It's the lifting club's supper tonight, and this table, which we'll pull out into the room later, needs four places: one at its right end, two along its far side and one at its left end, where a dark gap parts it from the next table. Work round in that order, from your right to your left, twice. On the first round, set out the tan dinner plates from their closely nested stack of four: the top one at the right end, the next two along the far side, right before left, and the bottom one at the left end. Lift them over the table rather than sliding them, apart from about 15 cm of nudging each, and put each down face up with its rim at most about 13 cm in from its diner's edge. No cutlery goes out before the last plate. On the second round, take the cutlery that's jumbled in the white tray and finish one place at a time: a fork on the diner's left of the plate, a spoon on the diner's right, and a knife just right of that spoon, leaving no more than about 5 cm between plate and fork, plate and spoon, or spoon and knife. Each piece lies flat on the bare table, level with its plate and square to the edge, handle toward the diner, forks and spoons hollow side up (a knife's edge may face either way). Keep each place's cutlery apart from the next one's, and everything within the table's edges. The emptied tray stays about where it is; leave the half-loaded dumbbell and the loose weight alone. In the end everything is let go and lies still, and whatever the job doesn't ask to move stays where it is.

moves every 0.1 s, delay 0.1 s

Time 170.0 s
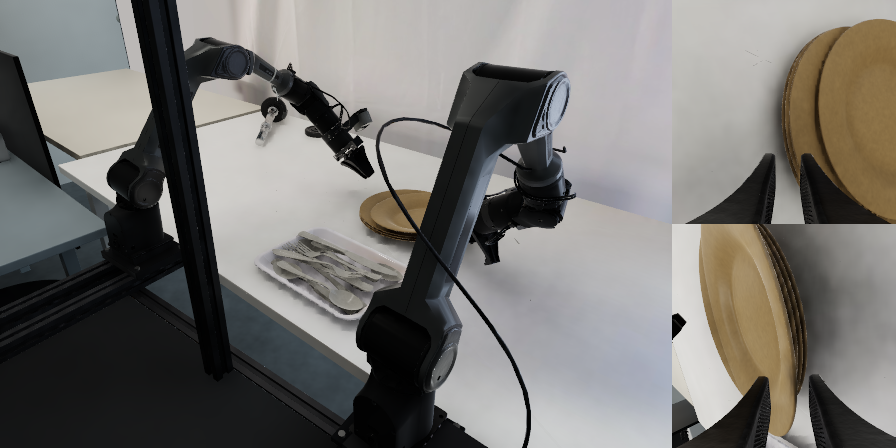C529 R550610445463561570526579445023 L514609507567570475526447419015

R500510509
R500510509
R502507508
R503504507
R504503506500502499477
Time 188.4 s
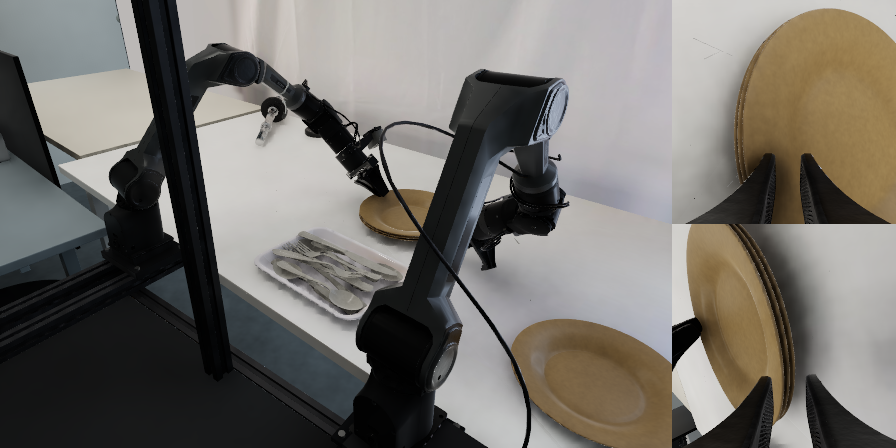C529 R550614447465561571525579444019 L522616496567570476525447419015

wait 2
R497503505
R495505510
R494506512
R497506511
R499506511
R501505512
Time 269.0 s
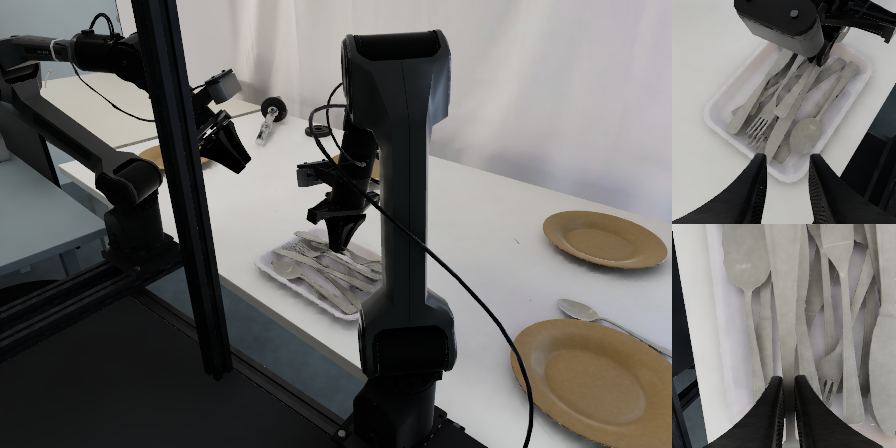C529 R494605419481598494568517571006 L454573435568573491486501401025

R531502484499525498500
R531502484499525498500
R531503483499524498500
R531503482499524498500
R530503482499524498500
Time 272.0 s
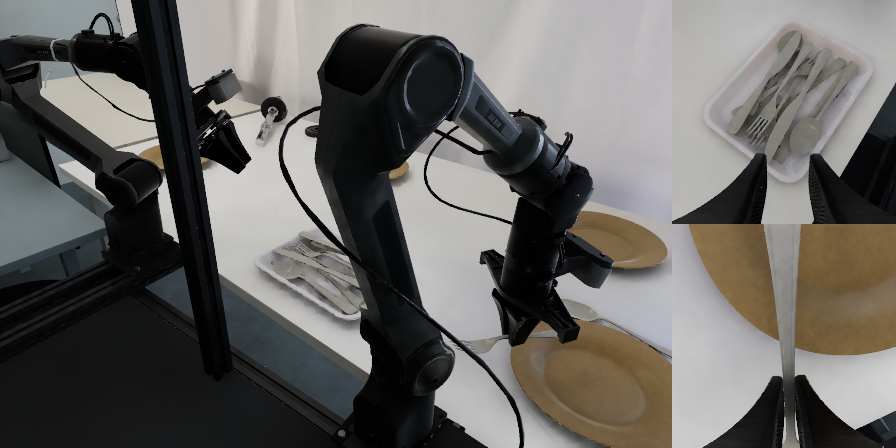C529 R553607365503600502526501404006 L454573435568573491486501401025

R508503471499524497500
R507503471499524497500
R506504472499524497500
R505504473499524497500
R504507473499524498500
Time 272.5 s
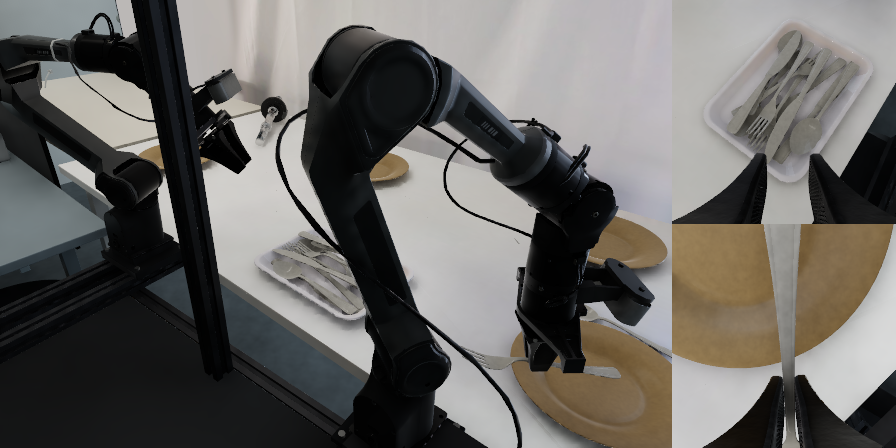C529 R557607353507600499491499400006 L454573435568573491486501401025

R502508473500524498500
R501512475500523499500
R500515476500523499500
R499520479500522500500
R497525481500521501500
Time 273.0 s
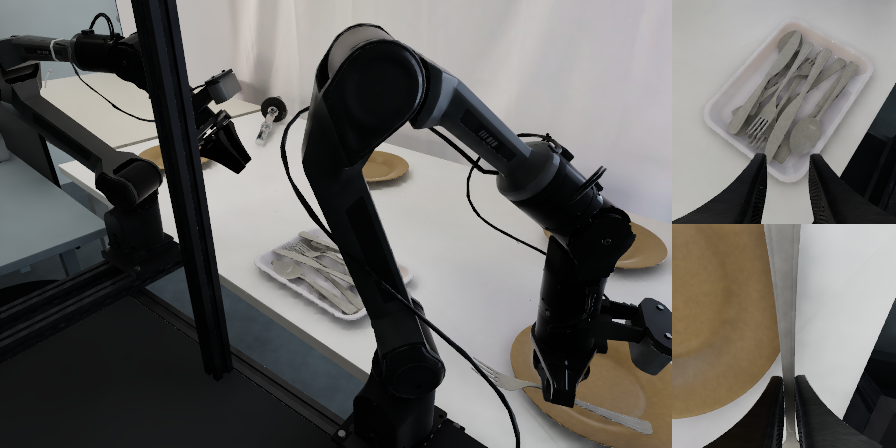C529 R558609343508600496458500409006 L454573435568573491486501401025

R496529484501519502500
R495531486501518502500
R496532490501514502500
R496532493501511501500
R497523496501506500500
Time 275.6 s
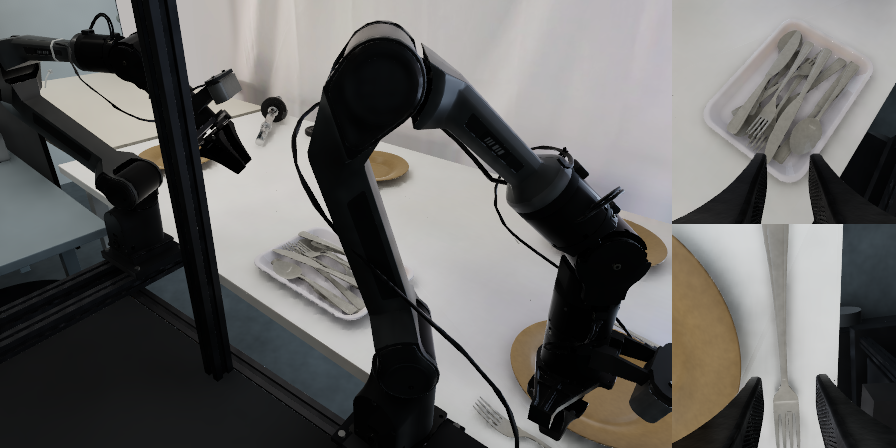C529 R556611336504600495433499426031 L454573435568573491486501401025

R502496500
R501498500
hold
hold
hold
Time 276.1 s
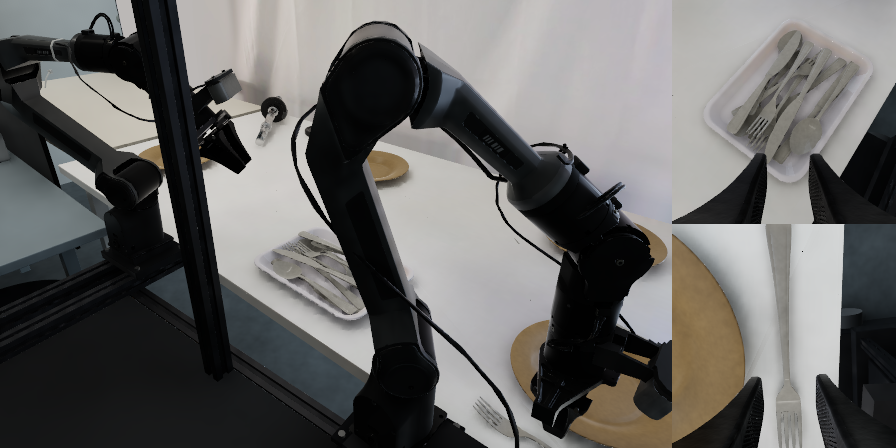C529 R556610336505600495433499426031 L454573435568573491486501401025

R501499501500498500500
R503499505500495500500
R505498510500490500500
R508497516499483500500
R510497521499477501500
R511497527499472502500
R511497534498467503500
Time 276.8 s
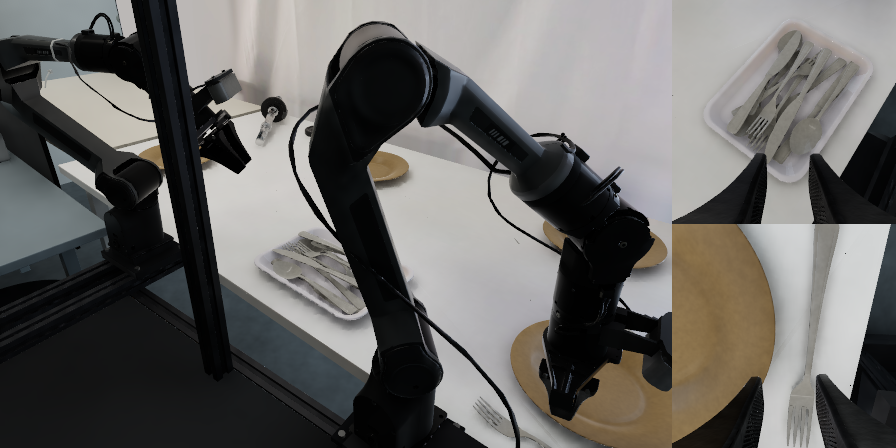C529 R560608342507600495449499414031 L454573435568573491486501401025

R510497540498462503500
R508497546498458503500
R504497552497455503500
R499497558497452503500
R493497562497450503500
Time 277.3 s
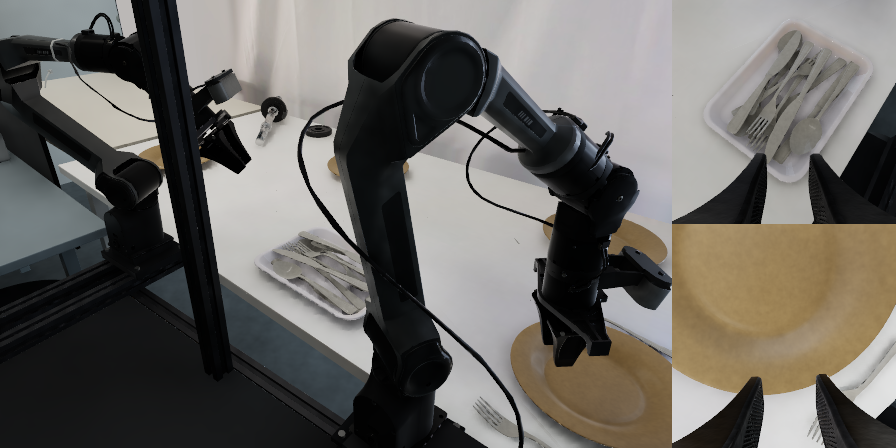C529 R564605361507600496504496400031 L454573435568573491486501401025

R486498564497447503500
R478499566496446503500
R469500566496445502500
R461500565496445502500
R454501562496444502500
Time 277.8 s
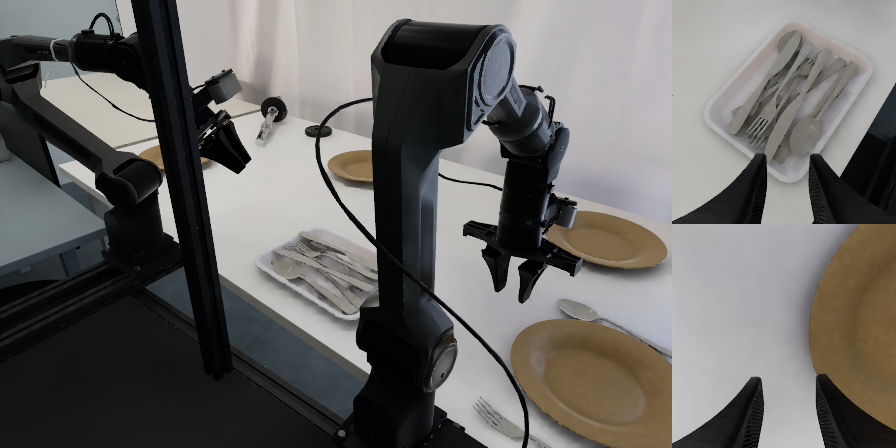C529 R557604389506600497573494432031 L454573435568573491486501401025

R447502558496445503500
R440503552495446503500
R435504545495447502500
R432504538495449502500
R432505531495452502500
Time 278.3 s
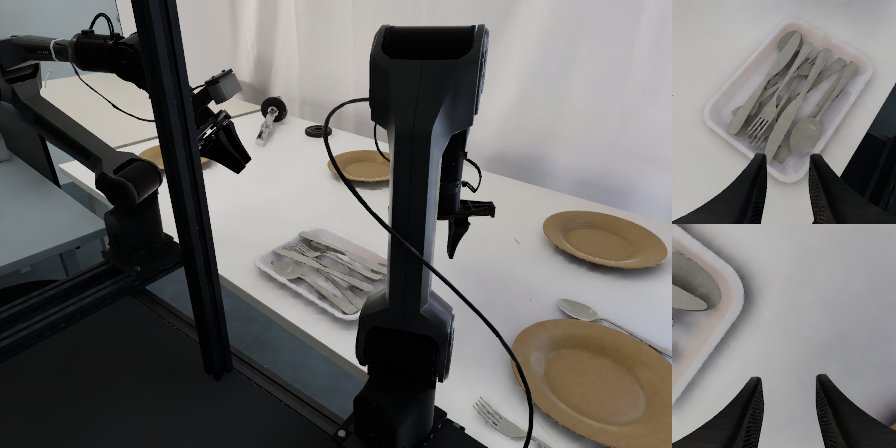C529 R533603413506600497600494505031 L454573435568573491486501401025

R433505523496455502500
R435506516496458502500
R439506510496462501500
R445506506496466501500
R453506502496471501500
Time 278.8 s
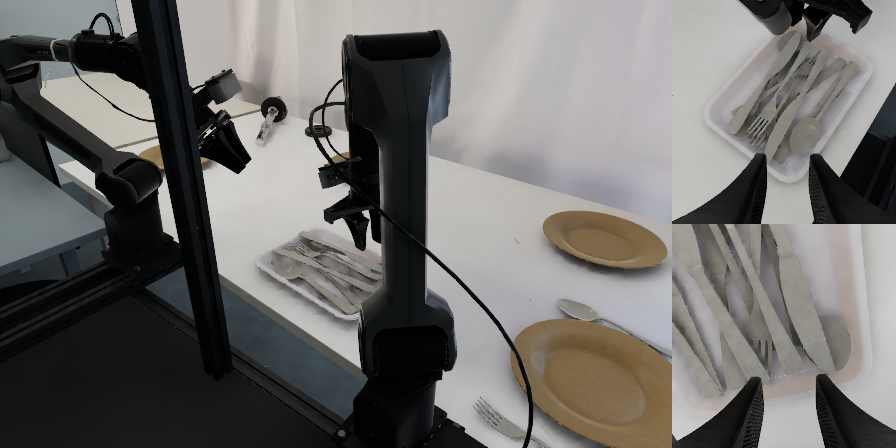C529 R505604422505600496578498562031 L454573435568573491486501401025

R462505500497476501500
R471505499497482500500
R482504498498489500500
R491504498498494500500
R498504499
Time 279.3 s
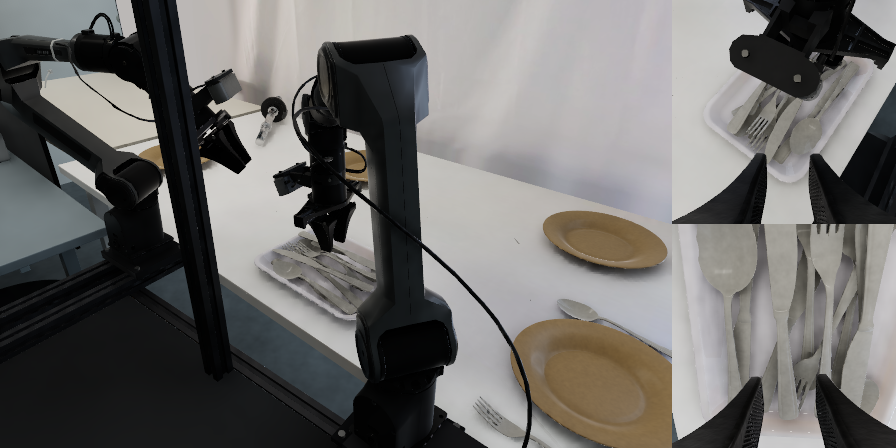C529 R491605423506600495558500581031 L454573435568573491486501401025

R500504499
R500503499
R500503499
R500503499
R500502500
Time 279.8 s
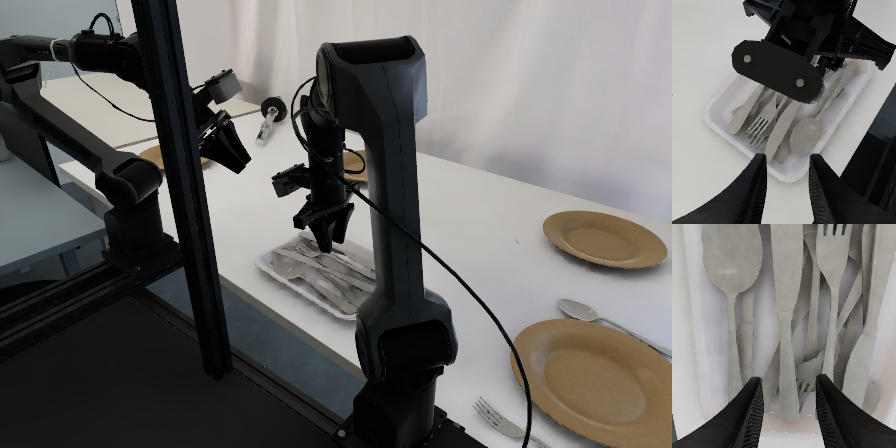C529 R491606423506600495557501582031 L454573435568573491486501401025

hold
hold
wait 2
R500512499
R500522499
R501524498
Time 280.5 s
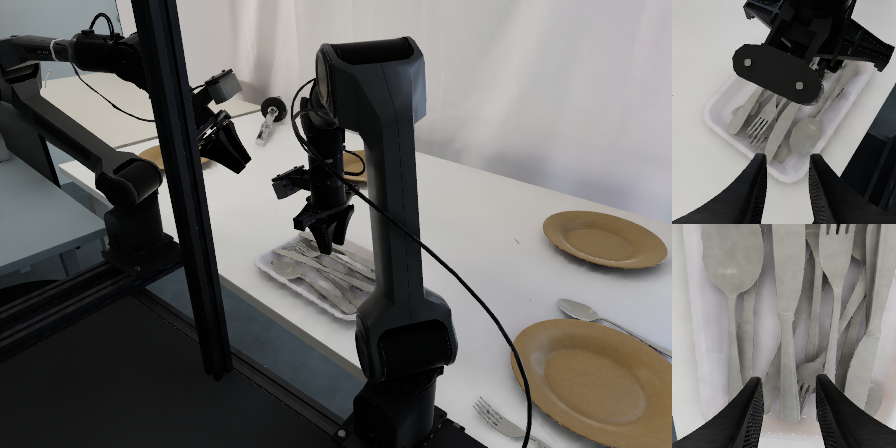C529 R491607422506600493557502582031 L454573435568573491486501401025

R501524499501501500496
R500521499
R500519499
R500516499
R500511499
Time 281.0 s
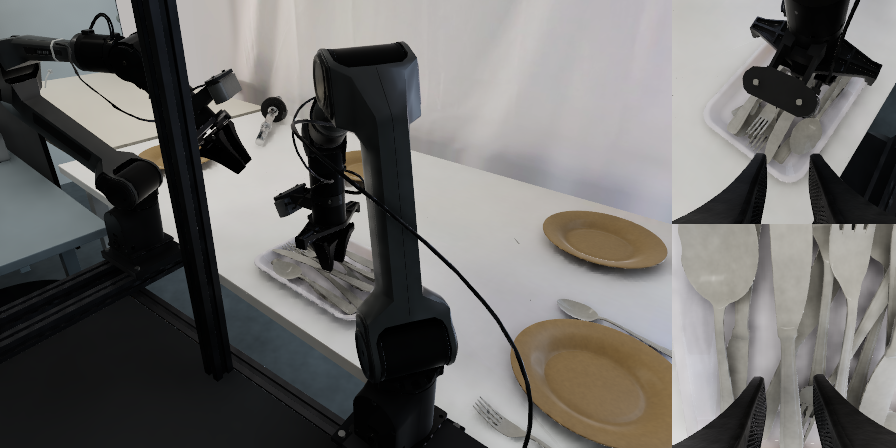C529 R491615422506600493557502582028 L454573435568573491486501401025

R500510499
R500510498
R500512498
R501512498
R501511498
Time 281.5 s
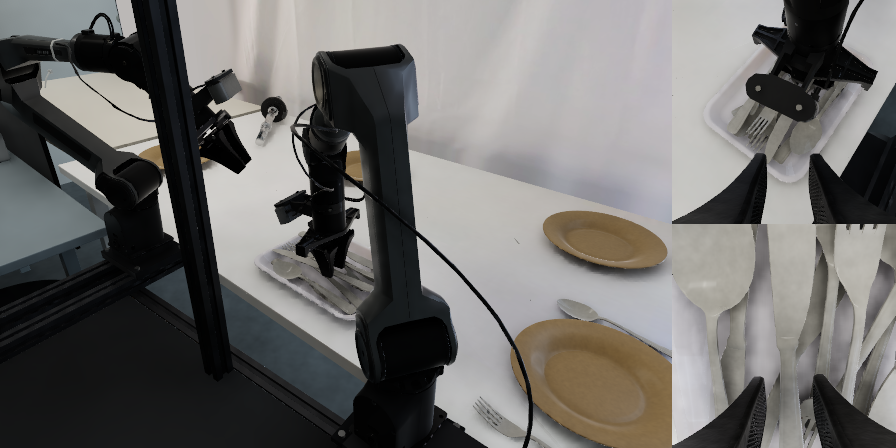C529 R491619422506600494557502582028 L454573435568573491486501401025

R500508499
R500506499
R500504499
R500503498
R500503498
R500503498
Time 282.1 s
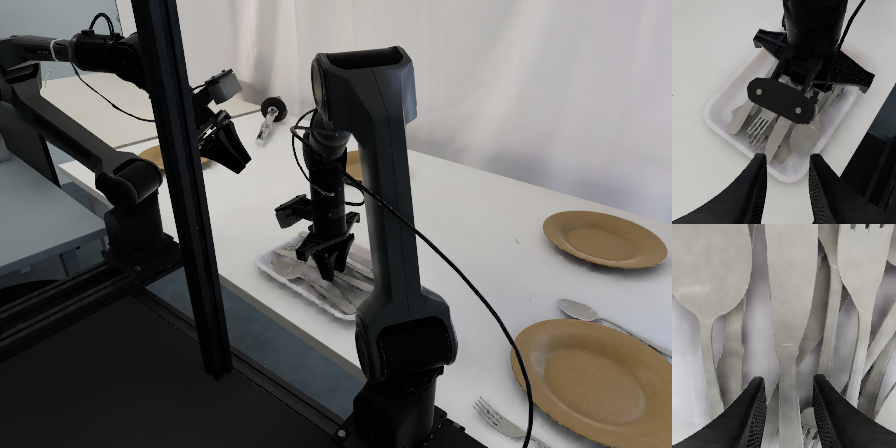C529 R491620422506600494557502582028 L454573435568573491486501401025

R500502499
hold
hold
hold
R500500500500500500472
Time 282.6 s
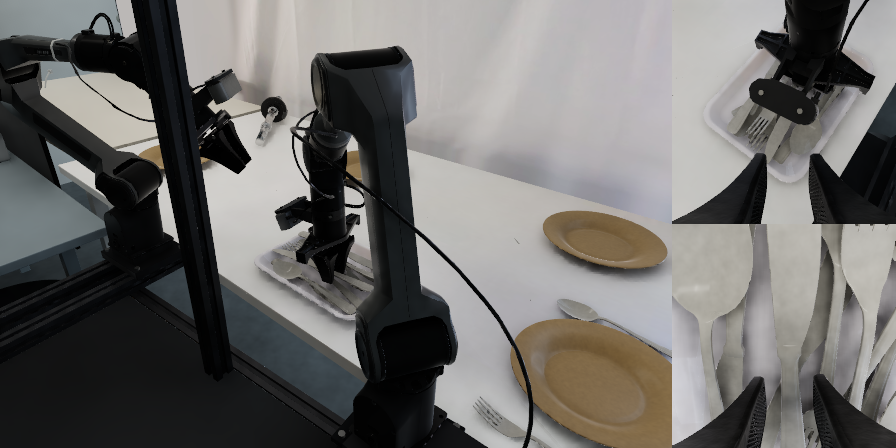C529 R491621421506600494557502582028 L454573435568573491486501401025

R500500500500500500472
R500500500500500500487
R500500500500500500487
R500500500500500500487
R500493500
R500486500
R500478498
R501471497
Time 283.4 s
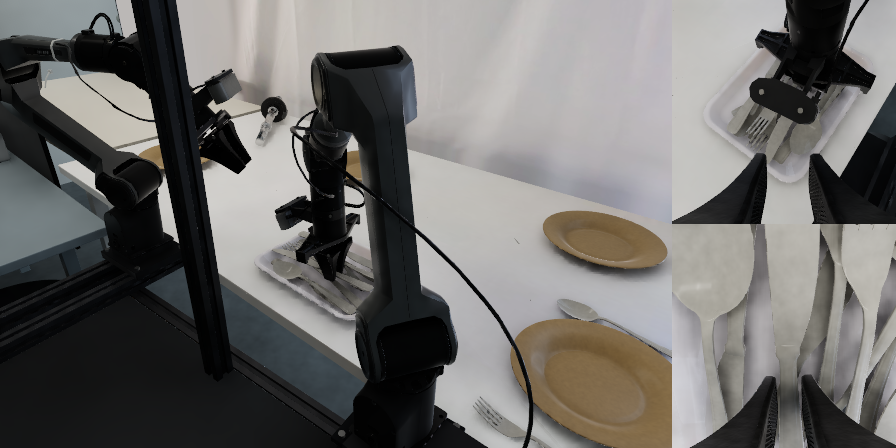C529 R491620421506600494557502582014 L454573435568573491486501401025

R501462495
R501456492
R502467494
R501480497
R501490500
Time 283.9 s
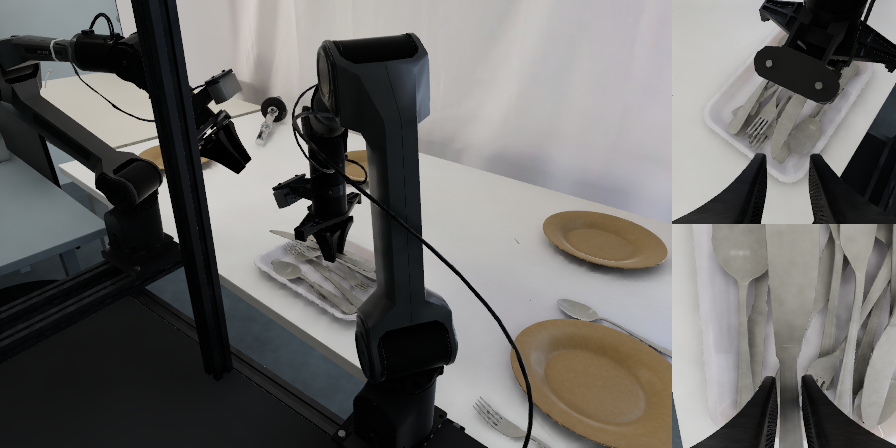C529 R491608418506600494557502582014 L454573435568573491486501401025

R501493502
R501493502
R501493502
R501494502
R501496502
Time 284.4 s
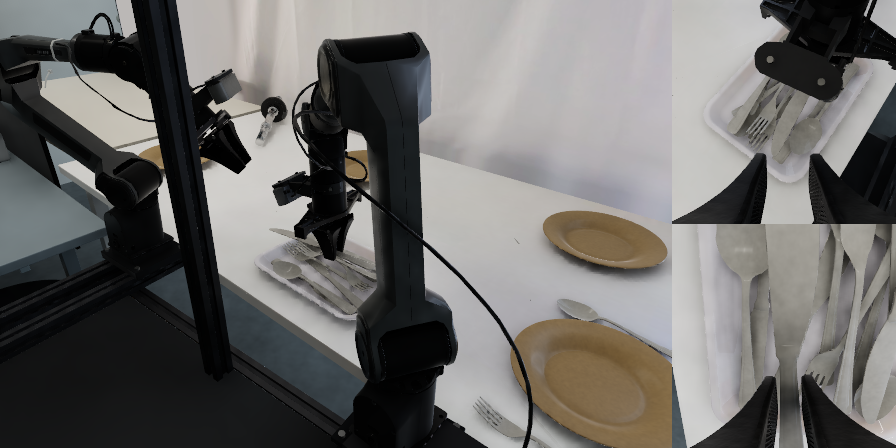C529 R491607418506600494557502582014 L454573435568573491486501401025

R501498501
hold
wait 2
R515501502500500500506
R529503505500501499500
R539504506
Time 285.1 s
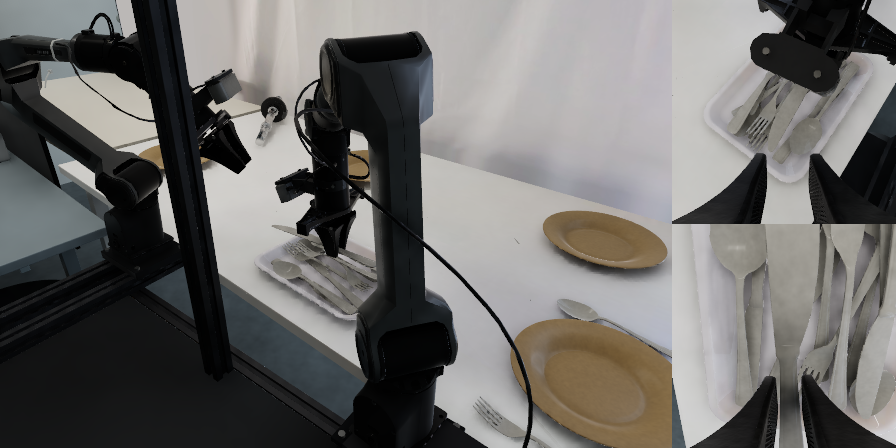C529 R494606419505600494558502581014 L454573435568573491486501401025

R542506505500500499500
R543507504500500498500
R543507502
R544507502500500498500
R544508501
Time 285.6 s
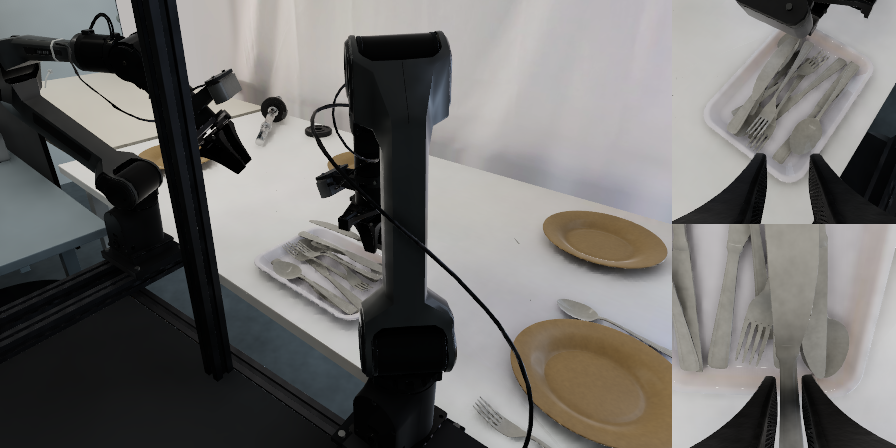C529 R511606421506600495561501579014 L454573435568573491486501401025

R544508501499499499500
R544508501498499499500
R544507501499499498500
R544506501
R544505501500499498500
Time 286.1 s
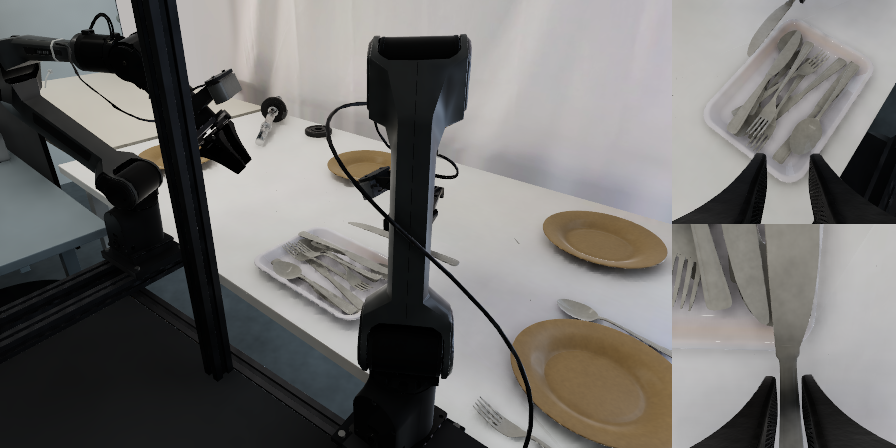C529 R529607421506600493563501578014 L454573435568573491486501401025

R544505500
R544506499500499499500
R544506498500499499500
R543507497500499499500
R544507497500499498500
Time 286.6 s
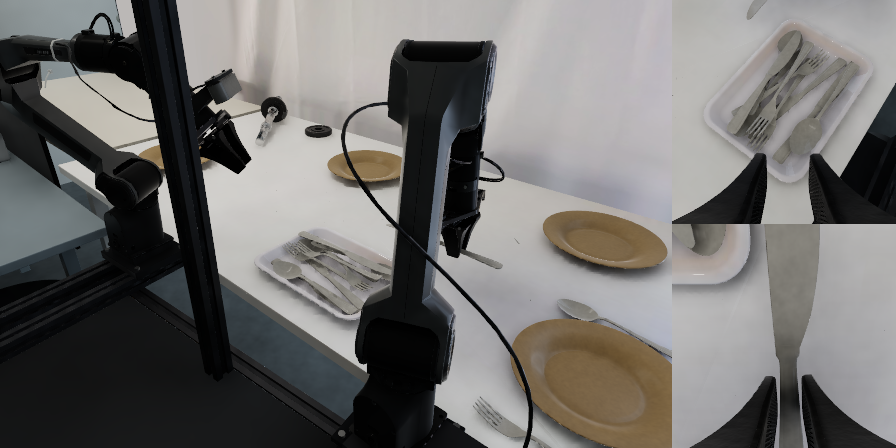C529 R547608420506600493565501576014 L454573435568573491486501401025

R544507496
R544507495500499498500
R544507494
R544508493
R543509492500499499500
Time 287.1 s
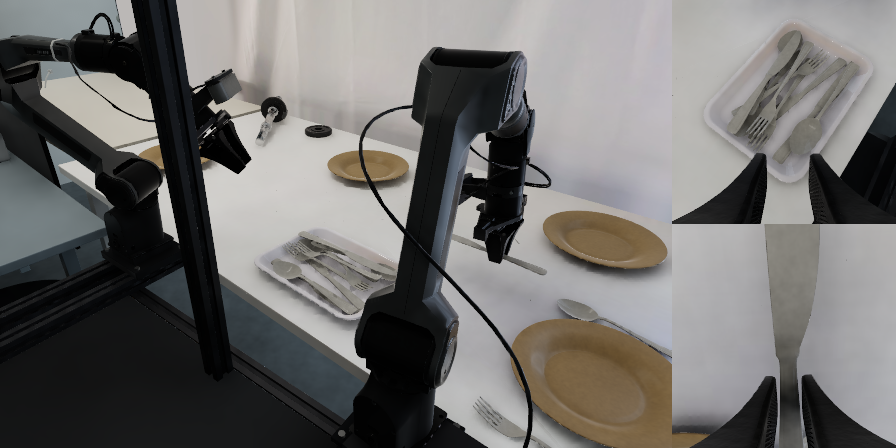C529 R564609417507600493566501575014 L454573435568573491486501401025

R543509491
R542509490
R542509489500498498500
R542510488
R542511487500498498500
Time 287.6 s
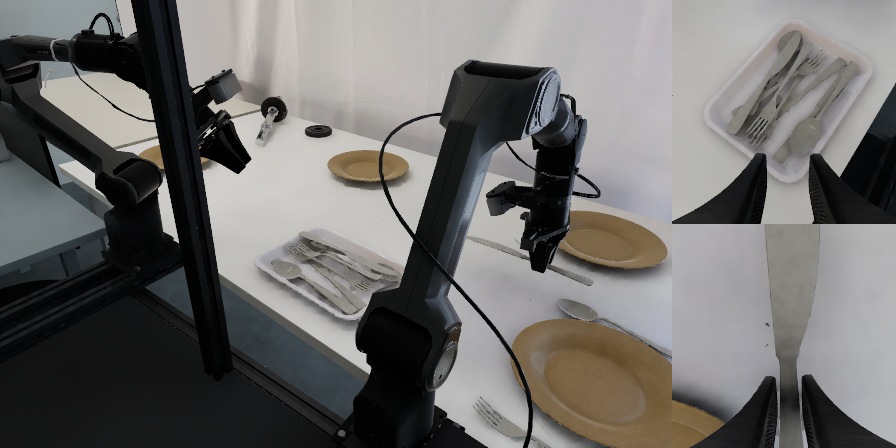C529 R581611413507600494567500575014 L454573435568573491486501401025

R542511486
R541512485500499498500
R540513484
R539514483500498498500
R539515482500498498500
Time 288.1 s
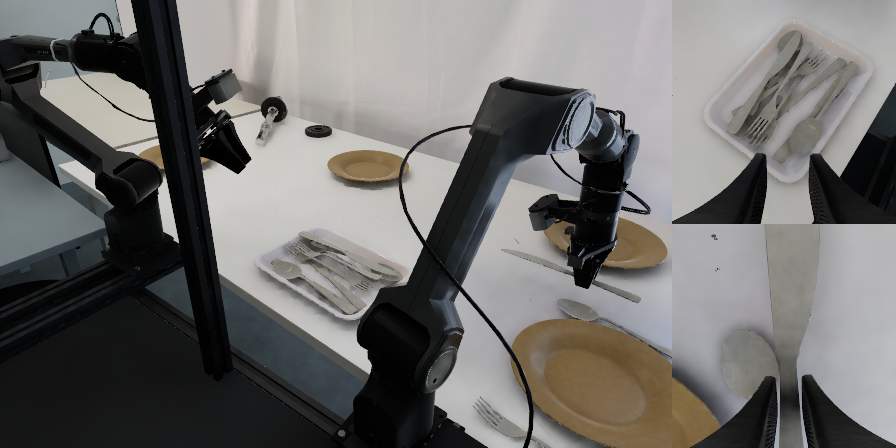C529 R598615406508600494567499574014 L454573435568573491486501401025

R535514483500498497500
R526512488500498498500
R521511490
R518511491
R517511491
